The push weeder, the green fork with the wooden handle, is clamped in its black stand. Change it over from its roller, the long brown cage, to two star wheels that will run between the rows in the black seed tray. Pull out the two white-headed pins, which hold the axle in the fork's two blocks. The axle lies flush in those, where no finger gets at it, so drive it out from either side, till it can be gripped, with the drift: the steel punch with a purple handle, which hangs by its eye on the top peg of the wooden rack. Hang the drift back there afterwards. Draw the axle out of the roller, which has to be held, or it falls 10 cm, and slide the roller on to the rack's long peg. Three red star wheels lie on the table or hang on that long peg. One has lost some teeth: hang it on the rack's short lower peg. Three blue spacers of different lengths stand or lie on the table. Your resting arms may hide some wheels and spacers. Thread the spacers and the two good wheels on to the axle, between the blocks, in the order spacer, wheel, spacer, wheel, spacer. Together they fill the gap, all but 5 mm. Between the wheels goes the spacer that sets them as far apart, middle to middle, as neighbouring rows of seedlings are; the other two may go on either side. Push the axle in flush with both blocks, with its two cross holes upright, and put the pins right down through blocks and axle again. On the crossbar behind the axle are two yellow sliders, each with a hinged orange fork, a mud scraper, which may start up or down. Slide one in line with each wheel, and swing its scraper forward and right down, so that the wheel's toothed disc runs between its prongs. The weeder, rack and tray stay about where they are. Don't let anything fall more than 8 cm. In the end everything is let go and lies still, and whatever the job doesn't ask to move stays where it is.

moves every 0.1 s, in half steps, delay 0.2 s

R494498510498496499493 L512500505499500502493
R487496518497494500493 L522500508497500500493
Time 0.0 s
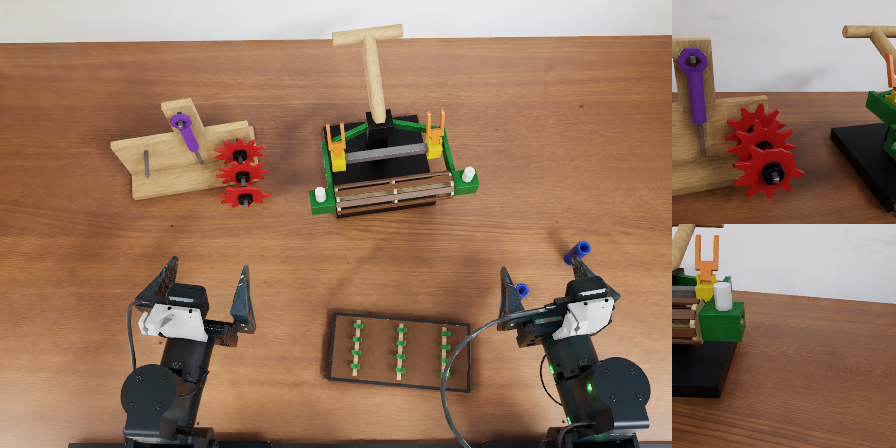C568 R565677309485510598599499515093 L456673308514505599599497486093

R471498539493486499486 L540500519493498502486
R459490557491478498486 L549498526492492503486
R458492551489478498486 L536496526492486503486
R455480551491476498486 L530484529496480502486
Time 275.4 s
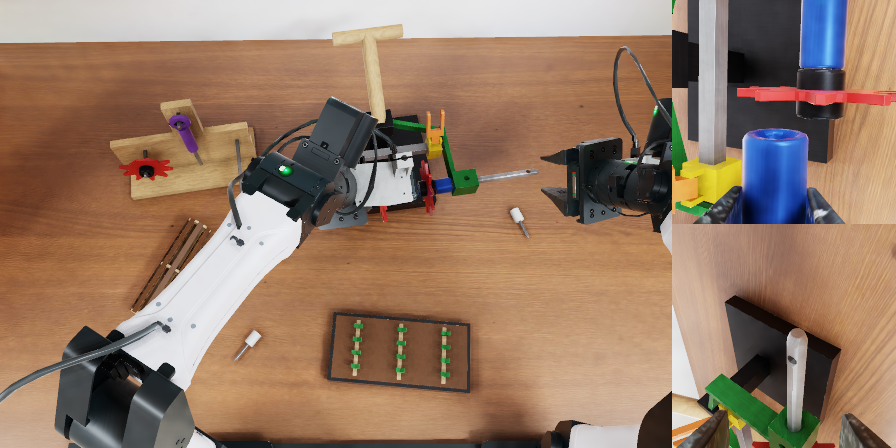C568 R572677342459576551511560420041 L504677338526585545514543411022

R506512511495504496500 L500516500
R506512511495504496500 L500514500
R506512511495504496500 L500514500
R506512511495504496500 L500514500
R506512511495502496500 L500514500
R506510511 L500514500
R508510512 L501512498
R508510512 L500508497
R508508512 L500504500
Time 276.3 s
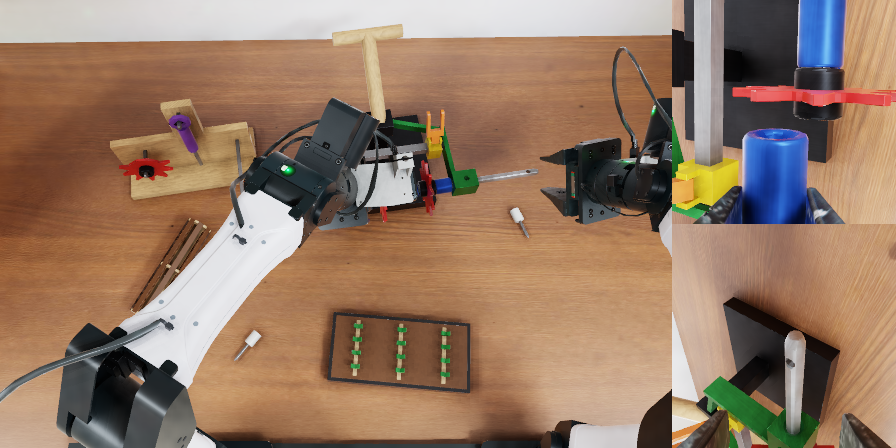C568 R572678342460576551511559420041 L504678338525586545514543411022

R506508511
R508508512
R506508511
R508508512
R508508512
R506508511
R506508511
R508506512
R505510512
R504514514
R499524520
R495534524
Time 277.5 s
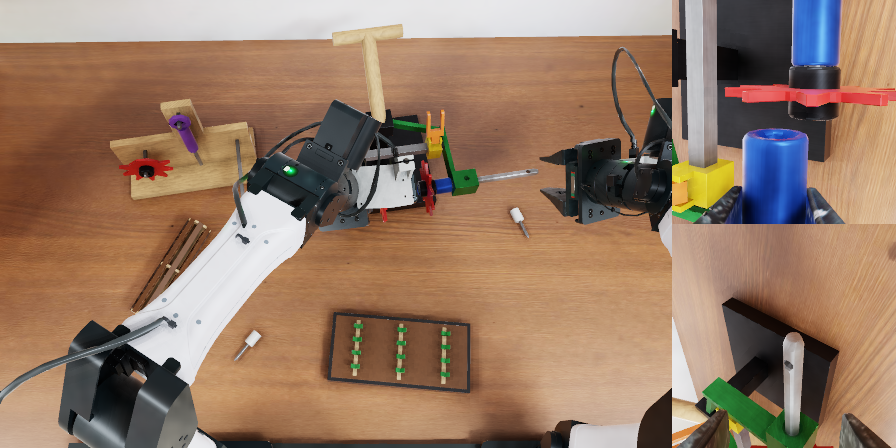C568 R572678343460576551511559420041 L504679338525586544513543410022

R496536517493504499500
R498542511490504499500
R499544510490504499500
R496546510490504496500
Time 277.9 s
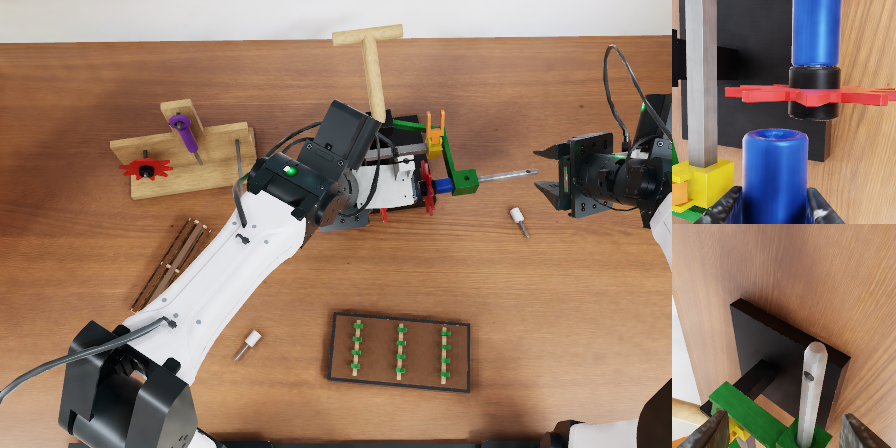C568 R571679345459575552512561422041 L504679338525586544513543410022

R499542507490504496500
R499540507491504498500
R502540507491504498500
R499542507491504498500
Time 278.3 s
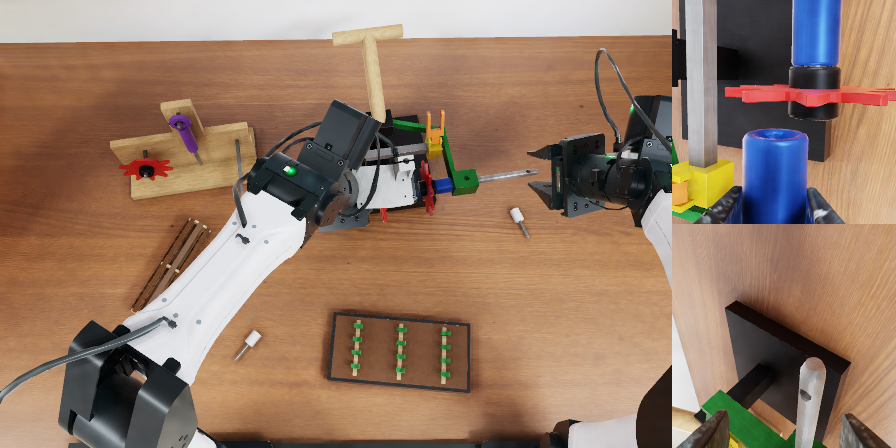C568 R570682347459575552512561421041 L504679338525586544513543410022

R500540506490504496500
R502536504490504496500
R505532504491504498500
R506528502491504498500
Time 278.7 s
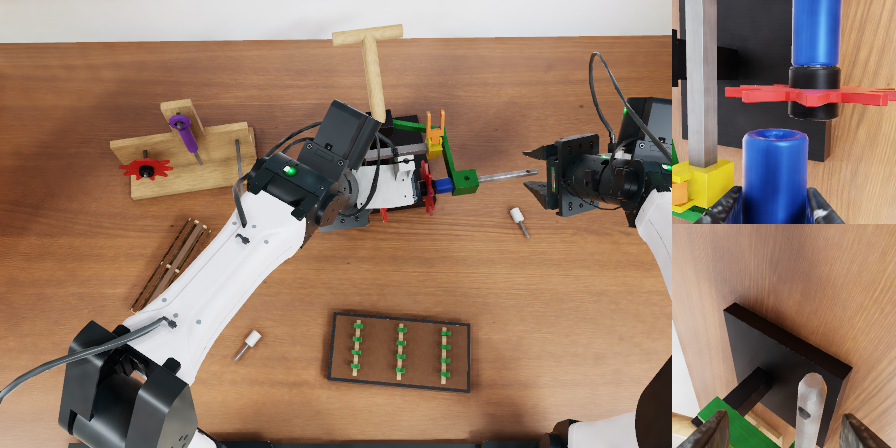C568 R569684348459575552511561421041 L504679338525586544513543410022

R504528501491504498500
R504528501491504498500
R504528501491504498500
R504528501493504496500
R506528502493504496500
R506528500491504498500
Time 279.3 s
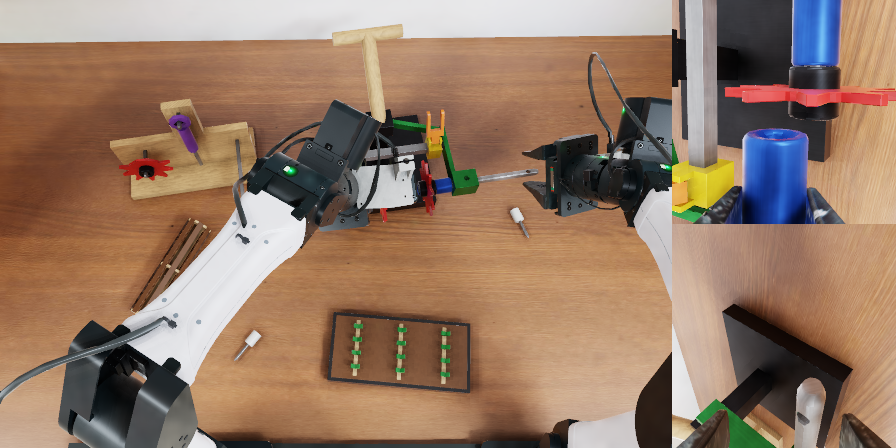C568 R569684348459575552511561421041 L504679338525586544513543410022

R504526501491504498500
R504526501493504496500
R507526501493504496500
R506526500493504496500
R506524502493504496500
R506524502493504496500
R506522502493504496500
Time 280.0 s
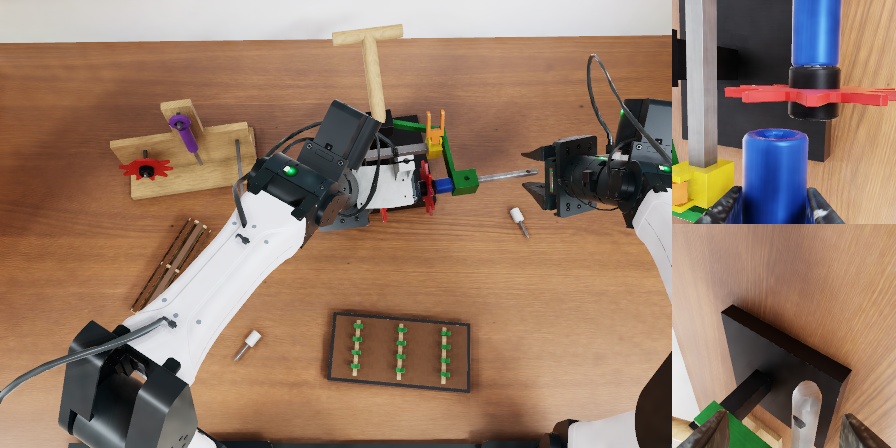C568 R569685348459575552511560421041 L504679338525586544513543410022

R506522502493504496500
R506522502493502496500
R504522501493502496500
R504522501493502496500
R506522502491504498500
R506522502491504498500
R506522502493504496500
R506522502493504496500
R506522502493502496500
R504522501493502496500
R506522502493502496500
R506522502493504496500
R506522502493504496500
R506522502493504496500
R504522501493502496500
R504522501493502496500
R504518501494502498500
R504516501494502498500
R503514503494502498500
R503514503494502498500
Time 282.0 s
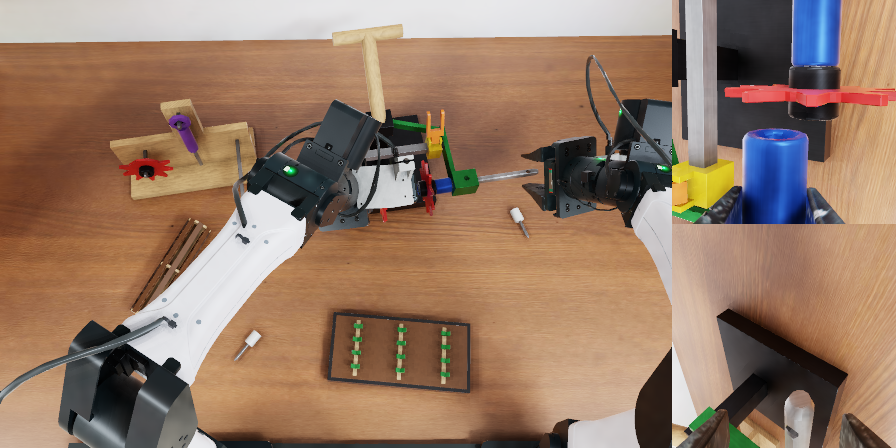C568 R569686348460576551511559420041 L504679338525586544513543410022

R503514503
R503512503
R503512503
R503508503
R503504503
R502504501
hold
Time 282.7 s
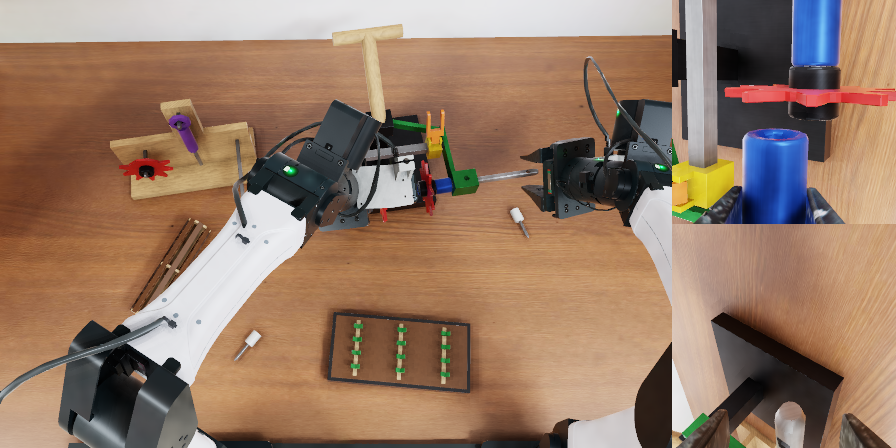C568 R569687348460577550511558419041 L504679338525586544513543410022

R502498504
R502498504
R502498504
R502498504500502500493
R502496504500502500493
R502496504500500500486
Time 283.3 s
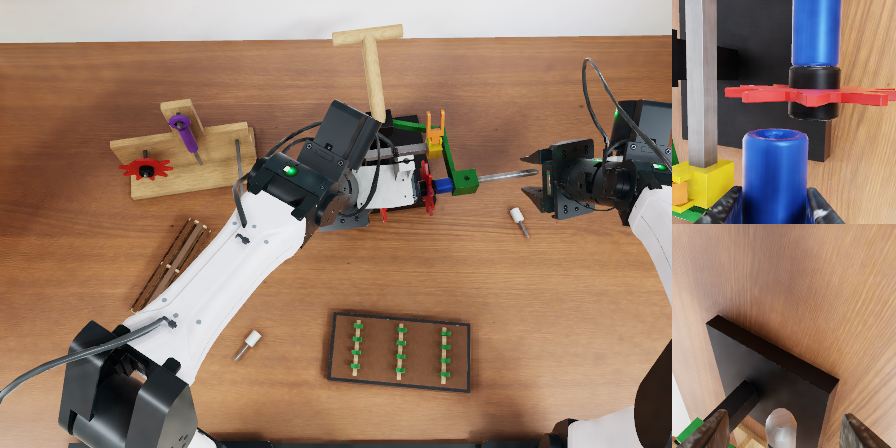C568 R569688348461578549511557419039 L504679338525586544513543410022

R502496504502500501486
R502496504502500501486
R502496504503500500486
R503496505501500498489
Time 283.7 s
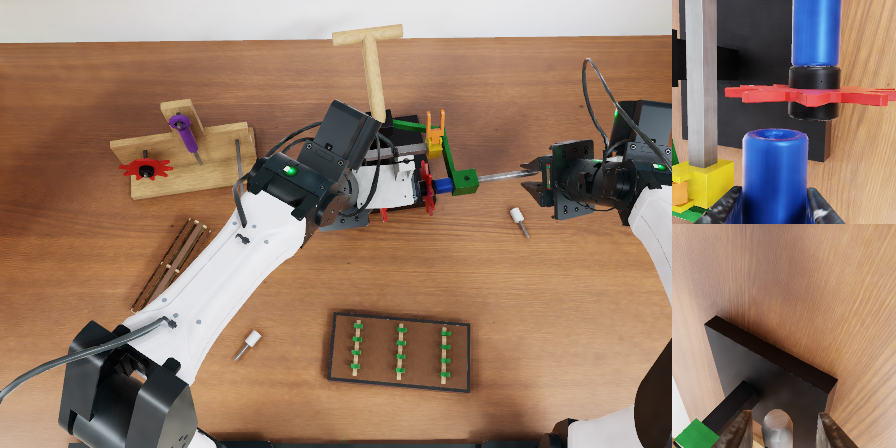C568 R569688347461578549511557418021 L504679338525586544513543410022

R503496505501500498492
R503496505503500500493
R502496504503500500495
R502496504502500501495
